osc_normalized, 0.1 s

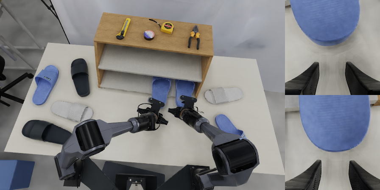R 312 -216 37, 41 -6 -91, -17 -99 -1, 36. L 291 -67 34, 46 -16 -87, -35 -94 -1, 36. Camera 2 -4 893, 42 1 -91, 8 -100 3

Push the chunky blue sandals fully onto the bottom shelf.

[0.000, 0.000, 0.000, 0.000, 0.000, 0.000, 0.29, 0.002, 0.000, 0.001, 0.000, 0.000, 0.000, 0.28]
